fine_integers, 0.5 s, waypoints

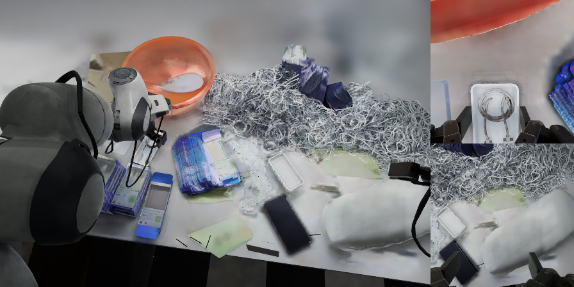R 399 -361 345, 33 -6 -94, -17 -98 0, 88. L 581 312 23, 0 0 -100, -25 -97 0, 66. Camera 152 30 898, 46 6 -89, 12 -99 0
39950,-36056,34537,30577,-2668,5298,8769,58121,31199,2346,31146,-4021,-2,6631

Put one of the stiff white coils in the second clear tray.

39948,-36060,34538,30574,-2655,5284,8732,57923,30884,5840,30946,-5492,10,6610
